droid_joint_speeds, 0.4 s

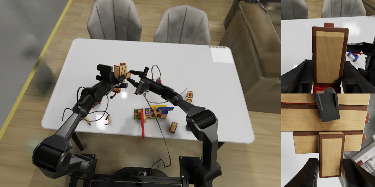R joints 29 119 -83 -50 -50 -4, 434 103 228, 43 90 1, 63 -31 71, 29. L joints -16 82 -65 -18 21 10, 397 159 274, 82 -31 -49, -31 -95 8, 31. Camera -101 13 960, 51 4 -86, 7 -100 0

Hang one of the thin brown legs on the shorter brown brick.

[0.03, -0.03, 0.06, 0.11, 0.03, -0.11, 1.00, 0.00, 0.00, 0.01, 0.00, -0.03, -0.01, 1.00]
